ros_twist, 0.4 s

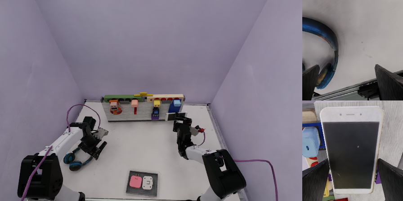R 475 -212 178, 97 -19 -15, -15 -1 -99, 72. L 256 315 84, 2 -7 -100, -48 -87 5, 87. Camera -46 -24 880, 69 -1 -72, 1 -100 3

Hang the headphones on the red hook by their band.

right_twist: {linear: {x: 0.034, y: -0.005, z: 0.002}, angular: {x: 0.00, y: -0.01, z: -0.04}}
right_gripper: {position: 0.032}
left_twist: {linear: {x: -0.008, y: 0.025, z: -0.015}, angular: {x: 0.14, y: -0.03, z: -0.06}}
left_gripper: {position: 0.087}
